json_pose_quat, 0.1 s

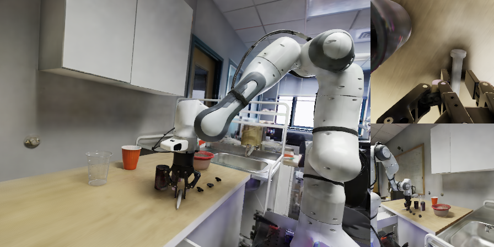R 428 197 163, -1 0 -100, -87 -49 1, 29. Camera 85 741 464, 54 -84 -6, -83 -54 9
{"arm": {"position": [0.428, 0.197, 0.163], "rotation": [0.002, 0.864, -0.504, -0.004], "gripper": 0.029}}

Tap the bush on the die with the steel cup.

{"arm": {"position": [0.431, 0.194, 0.212], "rotation": [0.003, 0.859, -0.511, -0.001], "gripper": 0.030}}
